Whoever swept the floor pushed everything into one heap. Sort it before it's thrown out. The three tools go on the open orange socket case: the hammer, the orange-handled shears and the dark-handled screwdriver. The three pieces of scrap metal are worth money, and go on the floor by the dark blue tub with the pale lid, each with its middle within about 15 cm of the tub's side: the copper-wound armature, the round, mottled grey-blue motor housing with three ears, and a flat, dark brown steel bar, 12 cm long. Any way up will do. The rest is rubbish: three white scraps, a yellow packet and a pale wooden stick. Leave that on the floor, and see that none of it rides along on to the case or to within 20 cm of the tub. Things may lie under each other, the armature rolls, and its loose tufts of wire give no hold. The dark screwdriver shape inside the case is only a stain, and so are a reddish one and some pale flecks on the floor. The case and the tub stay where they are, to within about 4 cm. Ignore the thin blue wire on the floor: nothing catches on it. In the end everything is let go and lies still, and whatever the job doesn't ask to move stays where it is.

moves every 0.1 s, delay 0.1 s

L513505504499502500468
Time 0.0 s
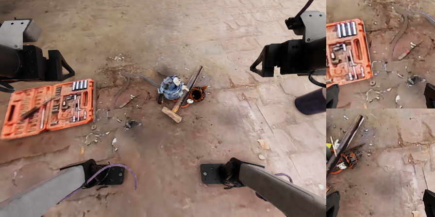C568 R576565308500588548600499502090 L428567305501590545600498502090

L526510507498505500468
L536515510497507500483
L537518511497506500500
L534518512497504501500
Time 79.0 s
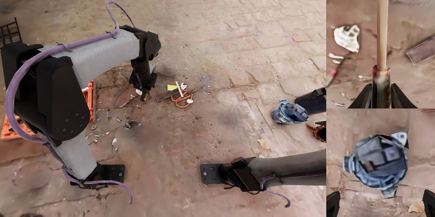C568 R643606293506598520524518404089 L482620322498600497598501480019

R461488511496505500500 L474480505505506500490
R461488511496506499500 L474479505505506500490
R461488511496506499500 L474479504506507501490
R462488510495506499500 L473480502505507501490
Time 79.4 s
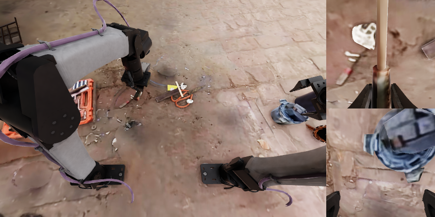C568 R631604301505598520524518405089 L476618322498600497597501477019

R463489510495506499500 L473480501505507501490
R464489509495506499500 L474480503506506501490
R463490507495506499500 L473480502505506501490
R475491499495506499500 L481482502505505501490
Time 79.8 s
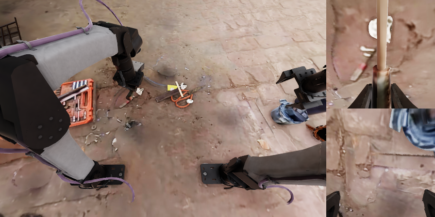C568 R620602310505598520524518405089 L469616322498600498596502472019

R477491497495506499500 L482482503505505501490
R479491496495506498500 L483484501505505501490
R479491496494505498500 L482484501504505501490
R483491494495504498500 L485484502505504501490
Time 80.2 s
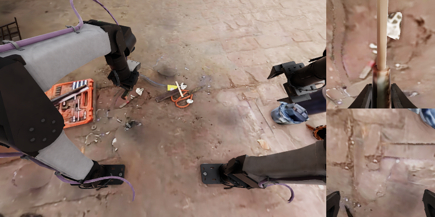C568 R612602314505598520523518404089 L464615322497600499595502469019

R487491492495505498500 L487483503505503501490
R490490491495505498500 L488484501505503501490
R489490492495504498500 L487484501505503501490
R490490492495503498500 L487484501505502501490
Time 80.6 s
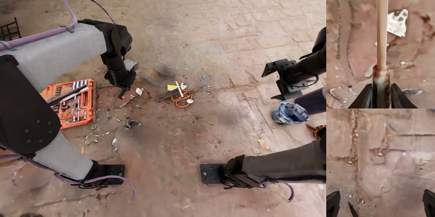C568 R607602317504598519522517404089 L462615322497600499594502467019

R492489492496503497500 L488484502505502501490
R494489492496503497500 L489485503505502500490
R494488493496503497500 L489485502504502501490
R494488493496503497500 L490485502504502501490
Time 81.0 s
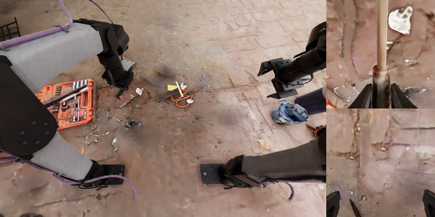C568 R604602318504598518521517404089 L460614321497600499594503466019

R497488492496503496500 L492485502504502501490
R500489491496503496500 L493485502504502500490
R502489490496503497500 L493485502504501500490
R502489489496503497500 L493485501504501500490
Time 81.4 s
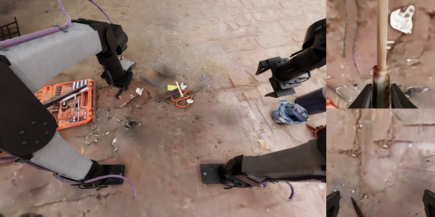C568 R602602319504598518521517404089 L459614322497600499594503465019

R502489489496503497500 L494485501504501500490
R502490489496503497500 L495485501504501500490
R502490489496502497500 L495485501504501500490
R502490489496502497500 L495485501504501500490
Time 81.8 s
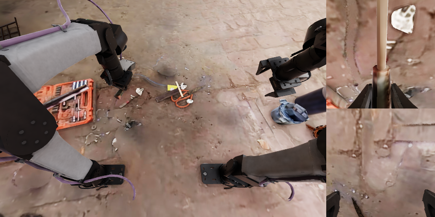C568 R603601319504598518521517404089 L459614322497600499594503465019

R502490489496502497500 L495485501504501500490
R502490489496502497500 L495485501504501500490
R502490489496502497500 L495485501504500500490
R502491489496502497500 L495487501504500501490
R501491491497502497500 L496491501
R500494492497502498500 L497496501
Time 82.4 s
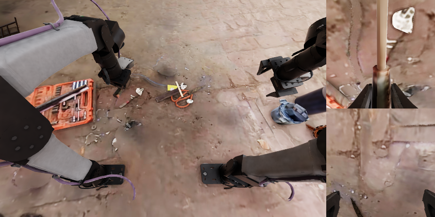C568 R603601318505598517520515403089 L458611322497600502594503465019

R500494493 L498497500
R500494495 L498497500
R500494495 L498497500
R500495496 L498497500
